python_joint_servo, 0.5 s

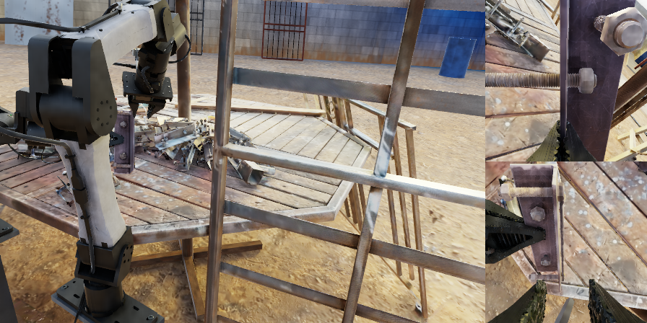R joints 17 83 98 -82 -24 -29, 262 -72 282, 20 50 -84, 80 -58 -15, 31. L joints -47 53 21 23 -12 -39, 254 4 199, 80 -57 -18, -37 -71 60, 3. Camera -301 -667 519, 80 45 -40, 51 -86 6
right.servo_j([0.305, 1.453, 1.706, -1.435, -0.419, -0.514])
right.gripper.move(0.031)
left.servo_j([-0.826, 0.931, 0.359, 0.397, -0.215, -0.689])
left.gripper.move(0.003)

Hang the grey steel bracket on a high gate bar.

right.gripper.move(0.030)
left.servo_j([-0.826, 0.936, 0.359, 0.410, -0.214, -0.689])
left.gripper.move(0.000)
